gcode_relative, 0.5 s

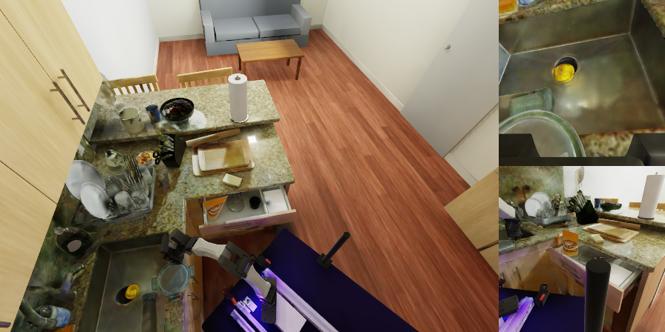R 513 -116 173, 74 29 -61, 22 -96 -19, 32. Camera 81 210 1426, 6 -62 -78, -100 -9 0

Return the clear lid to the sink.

G91 G1 X0.0 Y0.1 Z-1.8 A0.1 B0.1 C0.0 S34.1
